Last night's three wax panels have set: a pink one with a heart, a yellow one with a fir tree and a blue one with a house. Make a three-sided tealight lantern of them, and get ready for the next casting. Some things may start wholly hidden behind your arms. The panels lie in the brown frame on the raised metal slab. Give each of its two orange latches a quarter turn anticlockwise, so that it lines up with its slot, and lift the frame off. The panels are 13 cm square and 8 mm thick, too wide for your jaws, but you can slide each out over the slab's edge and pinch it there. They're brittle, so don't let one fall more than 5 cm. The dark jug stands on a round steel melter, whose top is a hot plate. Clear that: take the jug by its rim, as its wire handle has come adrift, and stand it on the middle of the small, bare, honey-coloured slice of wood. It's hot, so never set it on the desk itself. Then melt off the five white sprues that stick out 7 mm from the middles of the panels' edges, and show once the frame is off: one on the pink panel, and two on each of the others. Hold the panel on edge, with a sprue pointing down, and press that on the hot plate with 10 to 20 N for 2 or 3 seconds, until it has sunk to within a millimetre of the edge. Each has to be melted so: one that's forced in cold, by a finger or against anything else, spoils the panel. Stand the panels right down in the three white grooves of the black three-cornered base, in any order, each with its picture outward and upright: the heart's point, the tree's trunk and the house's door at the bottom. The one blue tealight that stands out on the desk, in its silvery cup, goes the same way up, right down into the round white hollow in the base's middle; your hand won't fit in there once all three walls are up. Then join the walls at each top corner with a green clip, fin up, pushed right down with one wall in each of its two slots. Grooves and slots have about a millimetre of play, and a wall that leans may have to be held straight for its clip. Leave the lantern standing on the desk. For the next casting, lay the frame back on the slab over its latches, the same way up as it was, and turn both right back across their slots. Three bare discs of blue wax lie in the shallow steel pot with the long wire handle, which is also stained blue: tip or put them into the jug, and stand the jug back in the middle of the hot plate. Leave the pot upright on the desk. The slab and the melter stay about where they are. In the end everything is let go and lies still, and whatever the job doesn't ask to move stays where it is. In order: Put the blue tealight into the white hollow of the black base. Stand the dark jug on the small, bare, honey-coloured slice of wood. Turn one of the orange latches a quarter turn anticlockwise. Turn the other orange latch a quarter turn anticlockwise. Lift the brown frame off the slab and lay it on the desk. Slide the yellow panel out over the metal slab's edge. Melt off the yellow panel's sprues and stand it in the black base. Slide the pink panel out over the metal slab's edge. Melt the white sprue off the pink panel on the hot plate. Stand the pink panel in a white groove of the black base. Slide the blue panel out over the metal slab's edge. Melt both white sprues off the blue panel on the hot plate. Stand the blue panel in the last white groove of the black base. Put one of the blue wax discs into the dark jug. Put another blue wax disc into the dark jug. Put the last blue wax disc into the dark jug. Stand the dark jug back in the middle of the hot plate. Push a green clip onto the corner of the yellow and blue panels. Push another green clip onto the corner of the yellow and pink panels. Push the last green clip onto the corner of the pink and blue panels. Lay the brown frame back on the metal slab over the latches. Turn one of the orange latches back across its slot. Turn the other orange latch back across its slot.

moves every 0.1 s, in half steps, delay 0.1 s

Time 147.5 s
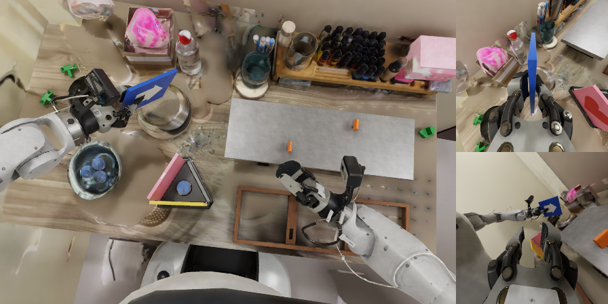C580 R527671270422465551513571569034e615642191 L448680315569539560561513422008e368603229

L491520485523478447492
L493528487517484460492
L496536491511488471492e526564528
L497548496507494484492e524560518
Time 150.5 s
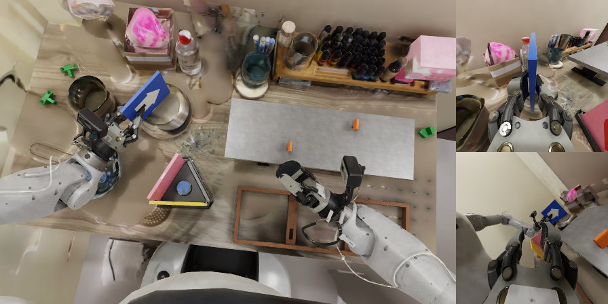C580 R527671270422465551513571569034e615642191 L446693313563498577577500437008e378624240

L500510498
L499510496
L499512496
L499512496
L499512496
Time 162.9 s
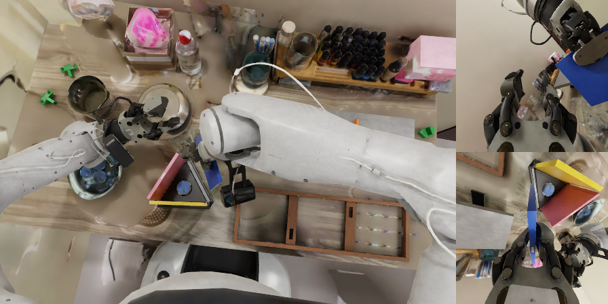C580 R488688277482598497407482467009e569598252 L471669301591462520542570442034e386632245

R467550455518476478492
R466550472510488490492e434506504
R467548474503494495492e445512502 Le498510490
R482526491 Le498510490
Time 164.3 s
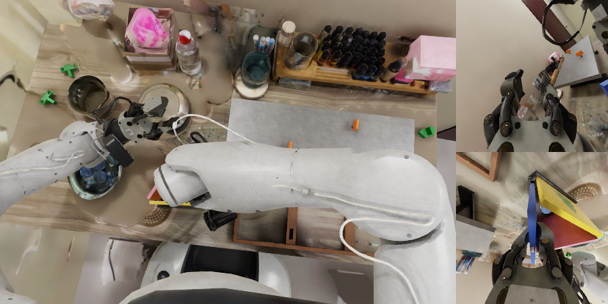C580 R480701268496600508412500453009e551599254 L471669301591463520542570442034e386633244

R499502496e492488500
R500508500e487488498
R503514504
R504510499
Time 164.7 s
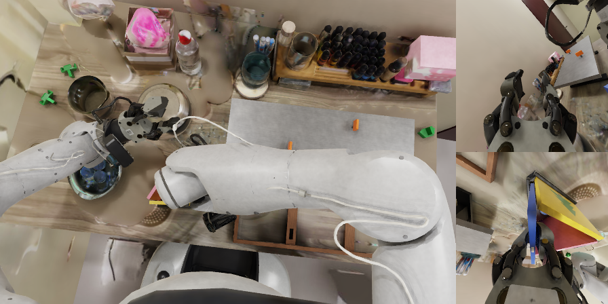C580 R479702268495600508411499453009e550598254 L471669301591463520542570442034e386633244

R503504493
R504500491
R504500491e498486498
R503500495496502499492e489482498
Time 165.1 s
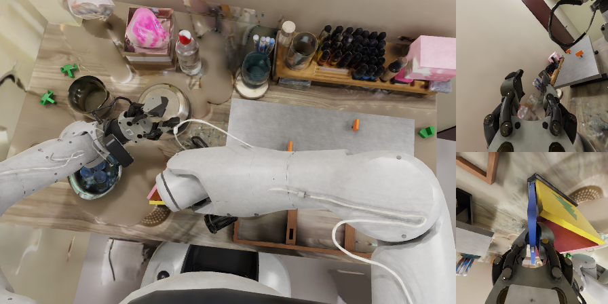C580 R480703267495600508411500454009e550598254 L471669301591463520542570442034e386633244

R502500500
R499502504497500496492
R499502506495500497492
R499502506
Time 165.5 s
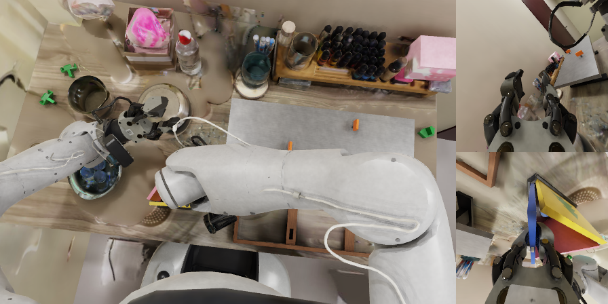C580 R480704266497600505411499454009e548597253 L471669301591463520542570442034e386633244

R499502504498500498492
R499504504495498497492
R499506504
R499506506495500497492
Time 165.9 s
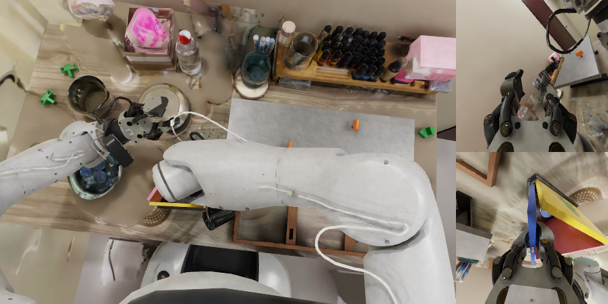C580 R480704267498600502411499454009e546597253 L471669301591463520542570442034e386633244

R499506506
R499506504
R500508500
R500508500
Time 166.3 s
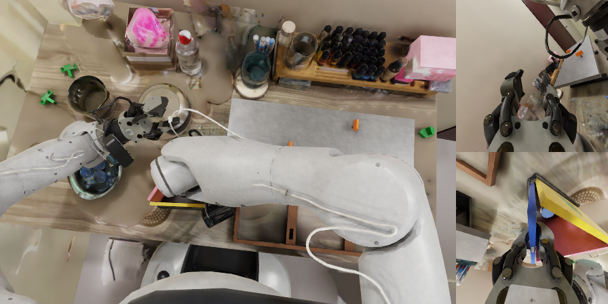C580 R479706268499600500411500454009e544598253 L471669301591463520542570442034e386633244

R500508500
R500504500
hold
hold
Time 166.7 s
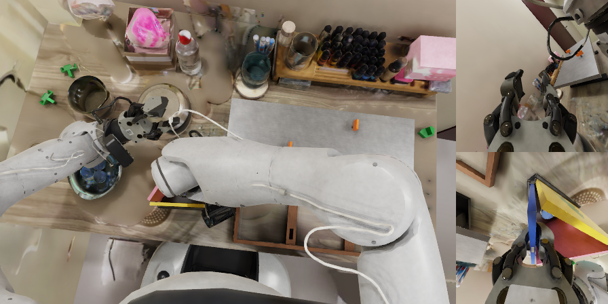C580 R479707268500600500411500454009e544598253 L471669301591463520542570442034e385632244

hold
R498500502500500500520 L482514491499506516500
R498500502500500500519 L466528482500512531500
R500478500500500500516 L440540473501516551500
R502456498 L428552465502522563500
R500438502 L416552465503522569505
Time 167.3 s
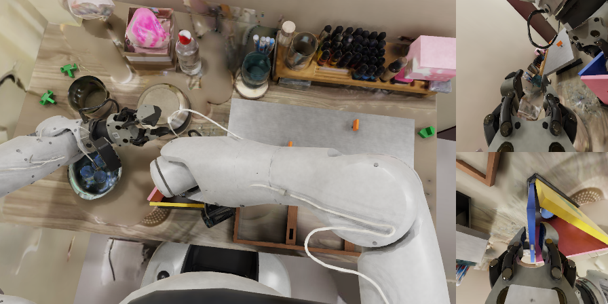C580 R479704267500600500411500454027e544597253 L462677296599490510514578439034e380624242

R503432504 L418552467503522569505
R503434504 L420548466502522567505
R503438504 L420550466502524567500
R503462504 L422550466502524567500
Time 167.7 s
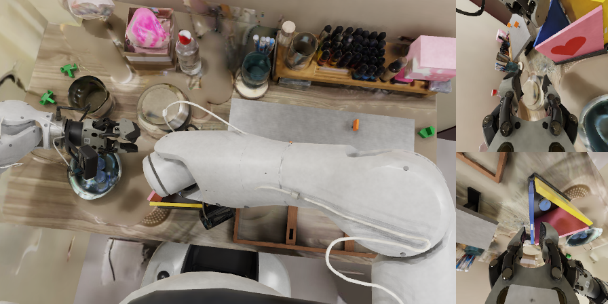C580 R479692267499600500411500454027e546589252 L445690288591541493464572441039e372611236

R501484504 L422550466502524567500
R502496502 L424548465502524567500
L424550465502524567500
L426550463502524565506
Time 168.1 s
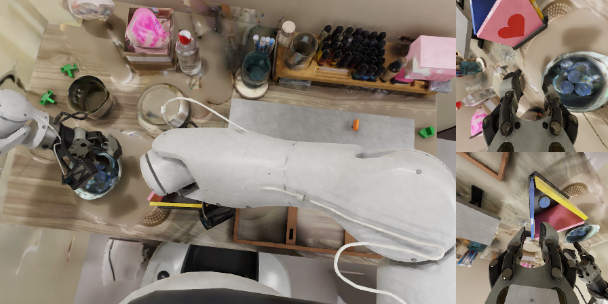C580 R479689268499600500411500454027e547586251 L427702280556580480423542451039e370605233

L428550463502524565506
L443540468502520553505
L463530474499518539500e506516509
Re493492497 L481516487499510518500e503514504
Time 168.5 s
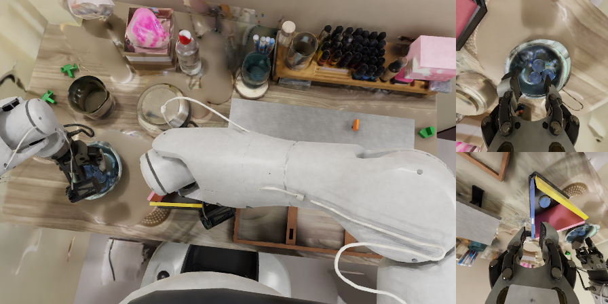C580 R479689268499600500411500454027e547586251 L411712274514596476407504464045e370605233

Re493492497 L503506493
L504500497
hold
L504498499
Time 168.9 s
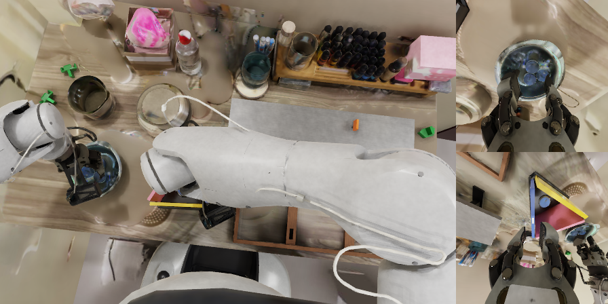C580 R479689268499600500411500454027e546585251 L410713273508597476406500467046e371606234

L504498499
L504500497
L504500497
L504498497
L504498499
L504500499
L504500499
L504498499
L505520493
L506540489
L507544484
L505540485
L506534487
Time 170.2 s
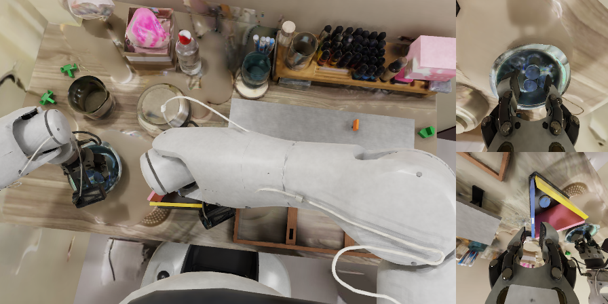C580 R479689268499600500411500454027e546585251 L411720272509597476406500467046e371609235

L504532487
L504520491498500500460
L503508493498500500460
L502500498498498500466
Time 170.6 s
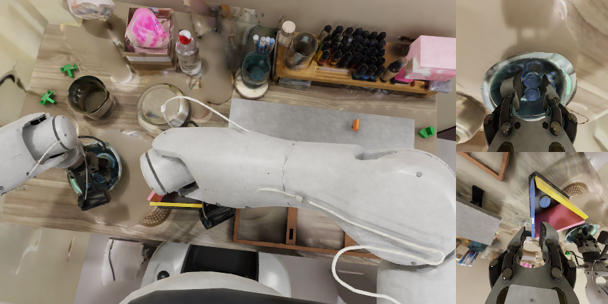C580 R479689268499600500411500454027e546585251 L411725270508597476406500467034e373611237

L502500498500498500467
L502500498500500500467
L502500498500500498467
hold
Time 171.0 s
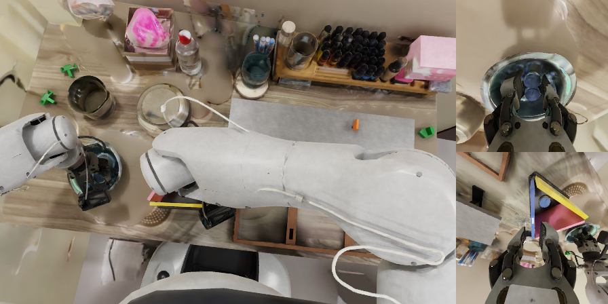C580 R479689268499600500411500454027e546585251 L411725270508597476406500466033e372611237

hold
hold
hold
L502470498
L502440500
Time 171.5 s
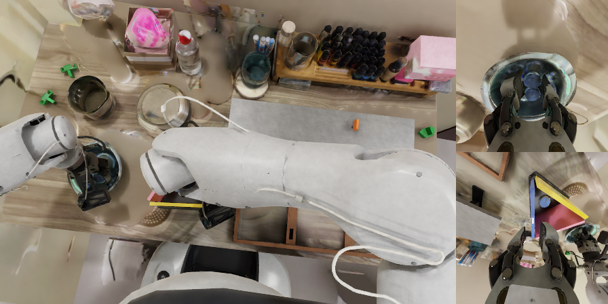C580 R479689268499600500411500454027e546585251 L411724269509596475406500466033e372610236

L502424512
L503422518
L501430549502496500490
L498440578502490500490
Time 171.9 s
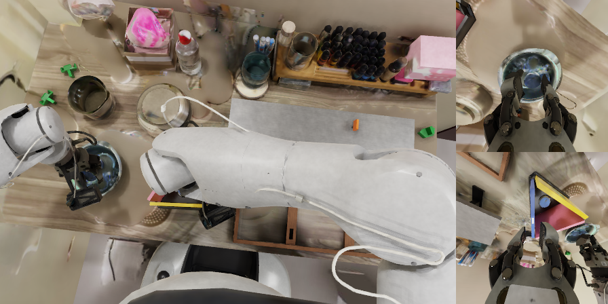C580 R479689268499600500411500454027e546585251 L411710271509596474406500465033e370605233

L496442607504486501490
L494438617504484501490
L496448629504484501490
L495460633504482501490
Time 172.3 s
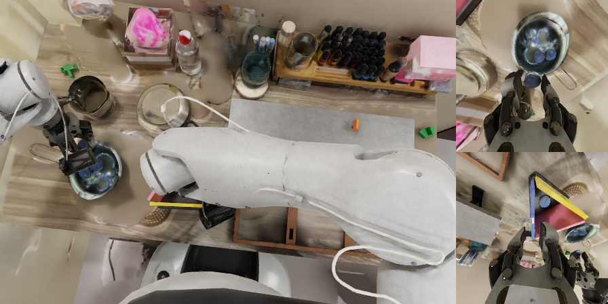C580 R479689268499600500411500454027e546585251 L410699290512596475410500456033e374605241

L495478633502482500490
L494490631502482500490
L494510599502486502490e575506573
L497522568502492502490e565506555
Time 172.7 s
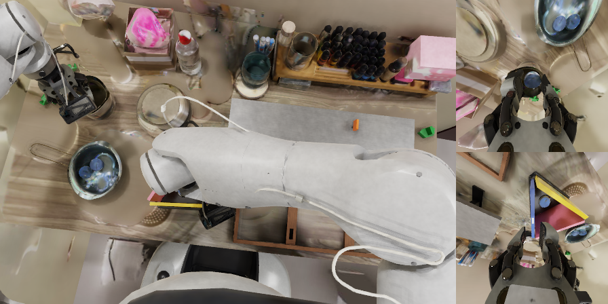C580 R479689268499600500411500454027e546585251 L409695316516596478416501446033e386608256

L492532534
L498538513
L498544500
L500542500
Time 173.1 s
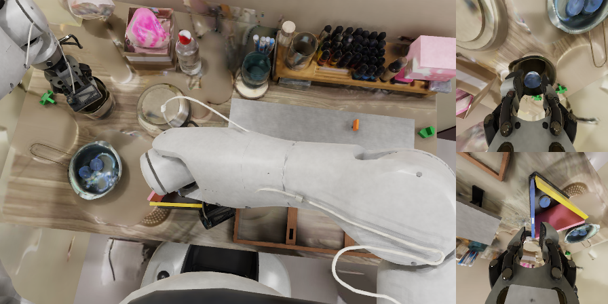C580 R479689268499600500411500454027e546585251 L408702322515597479417501444033e395610262

L502524500
L502508500
L503498504
L503498504
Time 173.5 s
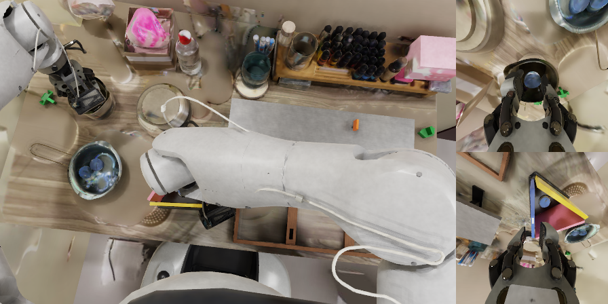C580 R479689268499600500411500454027e546585251 L408706322515597479418500443033e396613263

L504498501
L502498502
L502498502
L503498504
L503498504
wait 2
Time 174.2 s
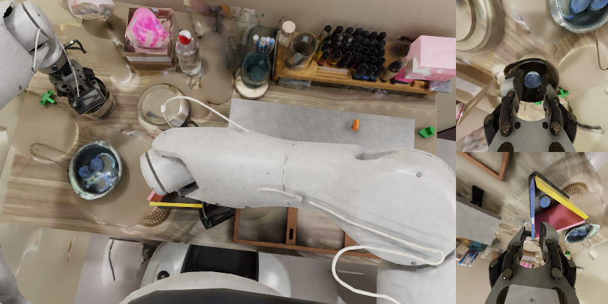C580 R479689268499600500411500454027e546585251 L408706322515597479418500443033e397613263

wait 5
L500500500500498500514
L500500500500498500511
L500500500500500502509
L500502498
hold
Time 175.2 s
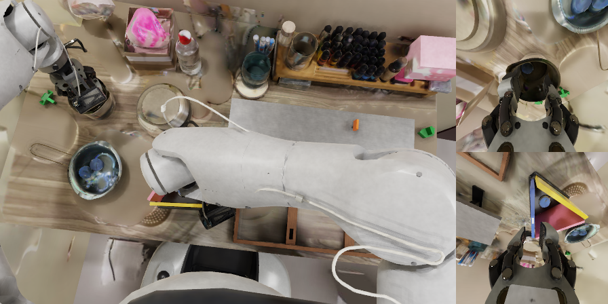C580 R479689268499600500411500454027e546585251 L409706322515597479418501443043e397613263

L496502499
L496502499
L496468499
L497436496
L497426484506510501500
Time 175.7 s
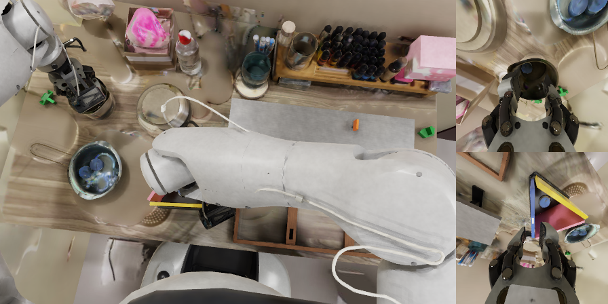C580 R479689268499600500411500454027e546585251 L409702322515597479418500443043e394610262

L496434468513522502500
L495442442521536502500
L497446421527546503500
L500468402531556504500e417464381
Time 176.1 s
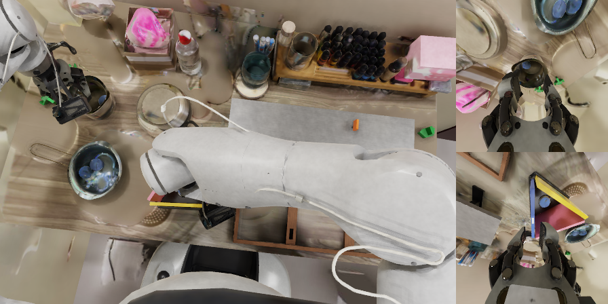C580 R479689268499600500411500454027e546585251 L408688314510599488409504460043e381602250

L503490396533562504500e428480369
L501502388533562504500
L501502386533562504500
L503522400529552503500
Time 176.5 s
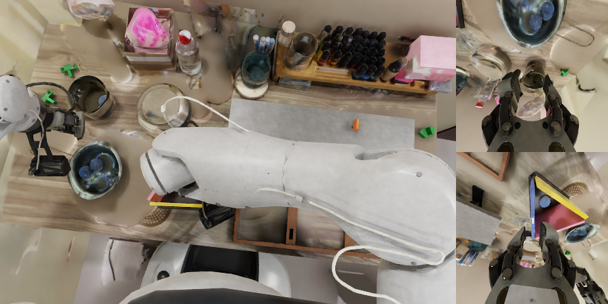C580 R479689268499600500411500454027e546585251 L408686295506599509400506503043e367597225

L497542407528552507500e503388440
L494588414522546508500e517386505
L499626419518544509500e529402566
L509650431511540506500e537434609
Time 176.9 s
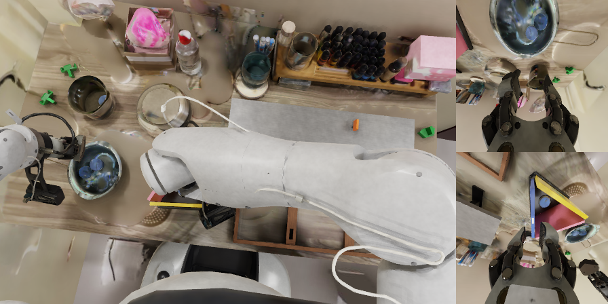C580 R479689268499600500411500454027e546585251 L406691286508597521402503519043e365591214

L519668439507536505500e540474635
L531646447504532501500e536492626
L538626452502528498500e531506608
L544604455499522494500e525516587
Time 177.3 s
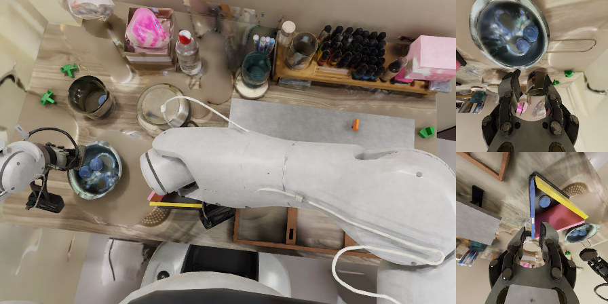C580 R479689268499600500411500454027e546585251 L403701284504597525404497527043e367585221

L539578460497516494500e516520562
L526550467495510497500e509516537
L506522478
hold
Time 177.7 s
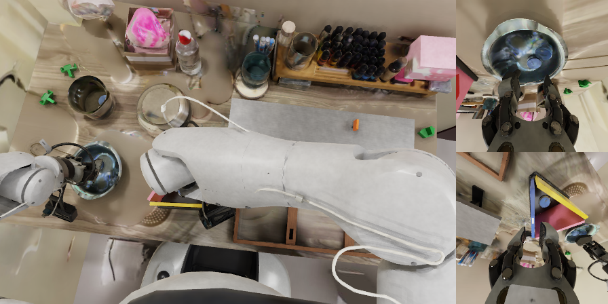C580 R479689268499600500411500454027e546585251 L408713278509597524406500535043e370587231

hold
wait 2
L499520506
L497542515
L498548511e514526540
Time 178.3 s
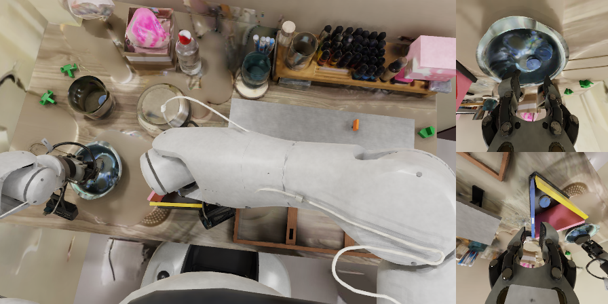C580 R479689268499600500411500454027e546585251 L408715280509597524407499536043e370589232

L498544502e527508556
L502538500
L500536502
L502522500498500500460e521500535
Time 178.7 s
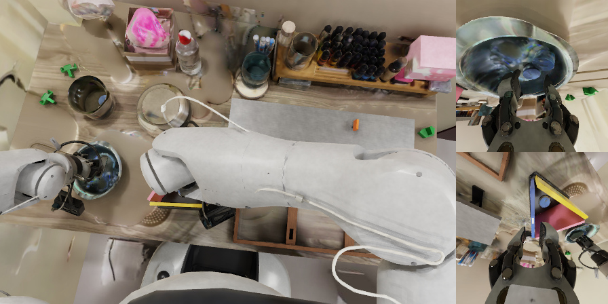C580 R479689268499600500411500454027e546585251 L408723282509597525406500535043e374592240

L499508496498500500460e514494522
L497502496500500500465
L497502496500498500465
L497500496500498500465
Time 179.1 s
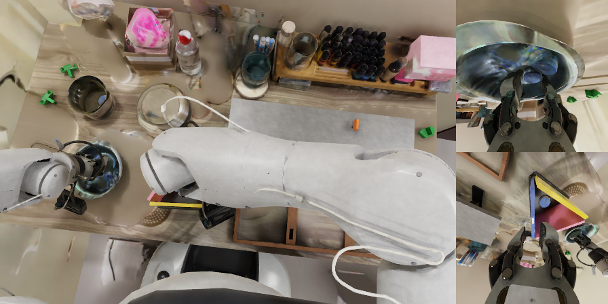C580 R479689268499600500411500454027e546585251 L408725282509597525406500535035e376592244

L497500494
L497502494
L500502498
L502500498
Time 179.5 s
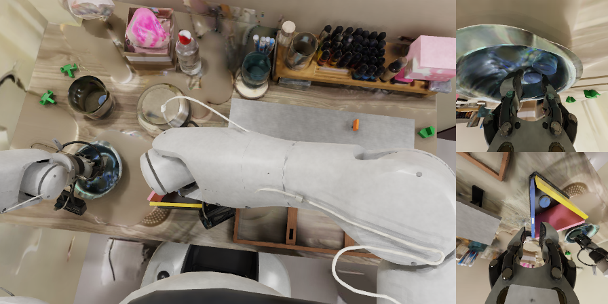C580 R479689268499600500411500454027e546585251 L408725282509596525406500535035e376592243

L499500496
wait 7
L500470500
L500438500
L505418515e505428483
L505414526e528412507
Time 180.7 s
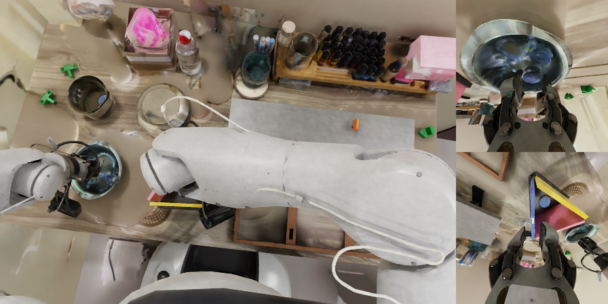C580 R479689268499600500411500454027e546585251 L408718281509597523406500534035e374587239

L497418560
L498426586
L498430616e536462528
L498432631e540472537
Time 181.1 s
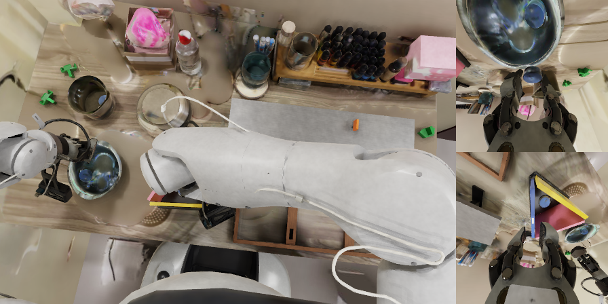C580 R479689268499600500411500454027e546585251 L408702292509597523406501534035e379575242

L497454637
L500476640
L501504612
L499520584
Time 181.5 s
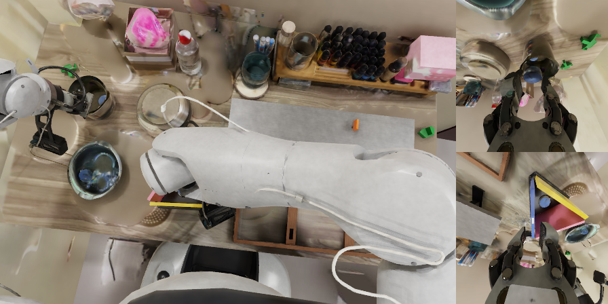C580 R479689268499600500411500454027e546585251 L408694319509597524406500535035e388574251

L499536539
L501540518
L503544504
L503544504
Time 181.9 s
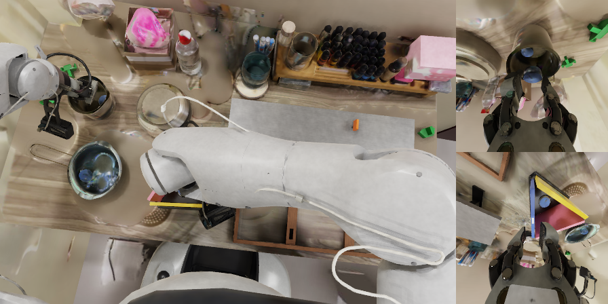C580 R479689268499600500411500454027e546585251 L408701326509597524406500535035e393580259

L502526502
L502508500
L503498506
L503498506
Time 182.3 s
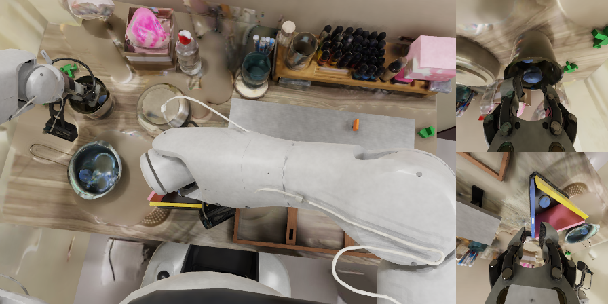C580 R479689268499600500411500454027e546585251 L408706326509597524406500535035e394583261

L503498506
L503498504
L503498504
L503498504
L503498504
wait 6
L500500500500500500514
L500500500500500500511
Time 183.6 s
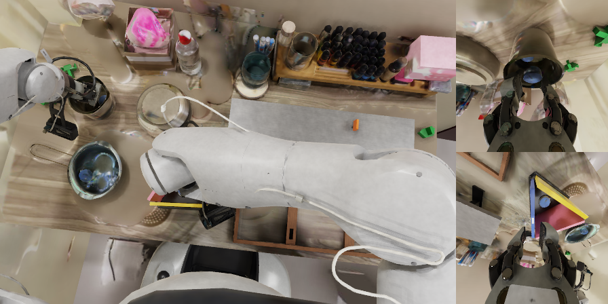C580 R479689268499600500411500454027e546585251 L408706326509597524406500535035e394583261

L500500500500500500509
hold
hold
hold
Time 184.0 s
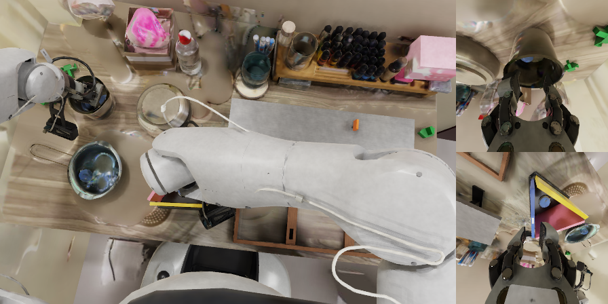C580 R479689268499600500411500454027e546585251 L408706326509597524406500535044e394583260

hold
L500468498
L500438498
L499438486497508505500
L498456470492514510500
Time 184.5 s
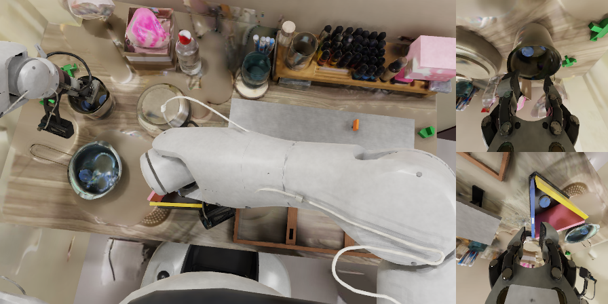C580 R479689268499600500411500454027e546585251 L408698326509597524407500536044e393578258

L496464434481528520500
L495462411475540527500
L496476393469548530500
L495490385466552535500
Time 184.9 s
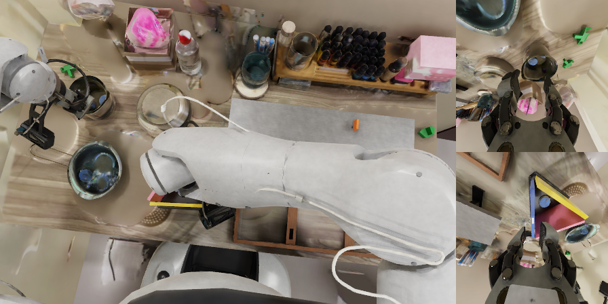C580 R479689268499600500411500454027e546585251 L407691312497600509418493556044e396569256

L494530381466552535500e578474536
L495562385466552533500e598502557
L488588384466548533500
L490598394469542530500
